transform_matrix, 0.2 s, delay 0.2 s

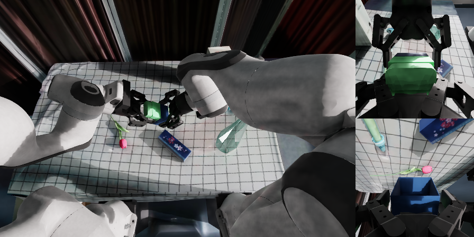R 366 39 179, -3 77 -63, -100 -4 0, 85. L 365 73 204, 3 -74 -67, -100 -4 0, 59. Camera 37 -19 868, 41 -1 -91, -5 -100 -1
right matrix: 0.026 -0.999 -0.029 0.366 -0.634 -0.039 0.772 0.039 -0.773 -0.002 -0.635 0.179; gripper: 0.085
left matrix: 0.029 -0.999 0.030 0.365 -0.666 -0.042 -0.745 0.073 0.745 0.002 -0.667 0.204; gripper: 0.059

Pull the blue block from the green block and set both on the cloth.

right matrix: 0.027 -0.999 -0.022 0.366 -0.632 -0.034 0.775 0.037 -0.775 -0.007 -0.632 0.182
left matrix: 0.028 -0.999 0.028 0.365 -0.667 -0.039 -0.744 0.073 0.745 0.002 -0.668 0.204; gripper: 0.019
